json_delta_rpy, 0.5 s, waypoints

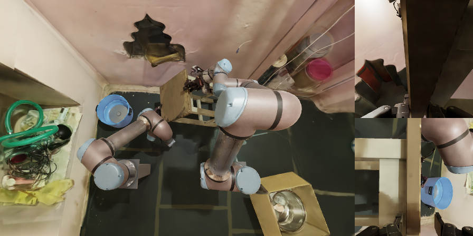R 536 -51 637, -8 61 -79, -9 78 61, 52. L 508 138 387, 79 -33 52, 9 -77 -63, 24. Camera 72 -2 1626, 26 1 -97, 2 -100 -1

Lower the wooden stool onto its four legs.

{"right": {"position": {"x": 45.2, "y": -167.4, "z": 102.1}, "rotation": {"roll": 0.2, "pitch": -0.4, "yaw": -14.7}, "grip": 0.69}, "left": {"position": {"x": 7.6, "y": -71.7, "z": 74.2}, "rotation": {"roll": 9.8, "pitch": 0.9, "yaw": 0.1}, "grip": 0.00}}
